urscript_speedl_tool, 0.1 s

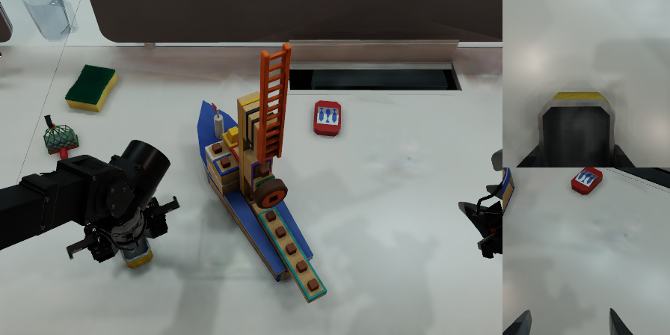R 307 531 317, -38 64 66, 86 -1 50, 51. L -195 684 336, -14 96 23, 88 1 47, 45. Camera 719, 0 82 57, 100 0 0

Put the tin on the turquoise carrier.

speedl(in_tool([0.000, 0.000, 0.000, 0.00, 0.00, 0.00]), a=5) # right
rq_move(106) # right
speedl(in_tool([-0.002, -0.013, -0.142, -0.08, 0.01, 0.24]), a=5) # left
rq_move(255) # left
